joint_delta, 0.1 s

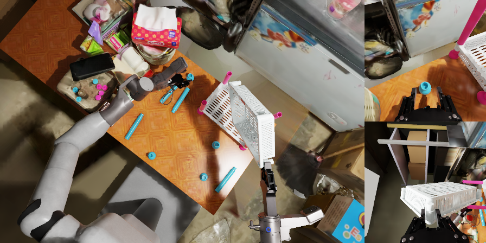R joints -2 41 9 -124 142 21 -26, 472 -171 405, 76 65 6, 7 0 -100, 21. L joints -32 31 31 -70 -29 37 -15, 638 236 69, 70 -31 -64, -41 -91 0, 45. Camera 346 38 1150, 11 8 -99, 60 -80 0

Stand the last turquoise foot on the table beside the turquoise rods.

R500500500500500500500479 L499495495503501506501501
